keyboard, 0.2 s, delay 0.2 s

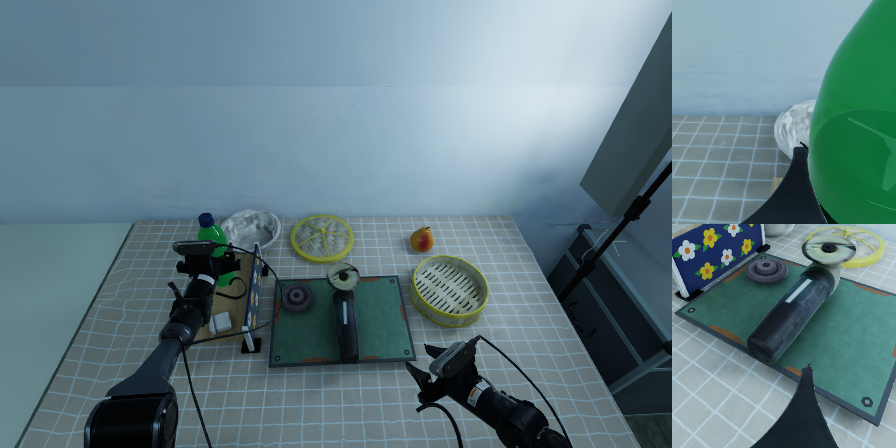R 188 724 324, -54 45 71, 79 -1 61, 54. L -293 682 587, -7 25 97, 100 2 7, 64. Camera 925, 1 71 71, 100 -1 0

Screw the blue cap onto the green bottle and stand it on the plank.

R> w1 L> f9 w1 x41
